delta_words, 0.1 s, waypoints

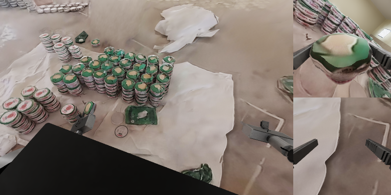R 559 686 346, 24 67 70, 95 -1 -32, 92. L -366 729 490, 1 14 99, 80 -59 7, 86. Base. Head 20 52. Camera 848, -1 79 62, 100 1 0

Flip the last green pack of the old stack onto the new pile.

R right 0 tipaway 0 L left 10 up 31 tipaway 3 ccw 4 tipright 20 close 40 B500500500 E499500
